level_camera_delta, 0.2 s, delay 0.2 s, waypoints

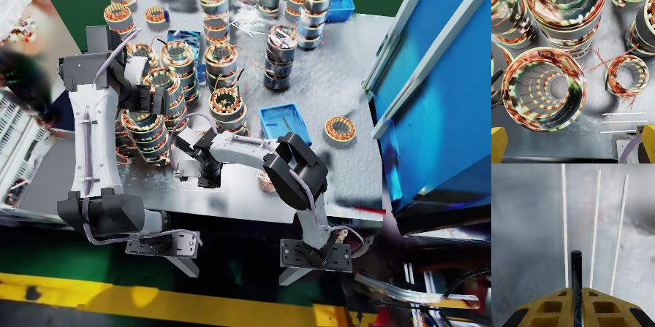R -99 819 378, -12 99 3, 0 -3 100, 3. L -252 561 476, 3 88 47, 100 1 -7, 94. Camera 878, 2 88 48, 100 -2 0

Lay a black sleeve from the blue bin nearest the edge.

R482524468495504500497 L500500500
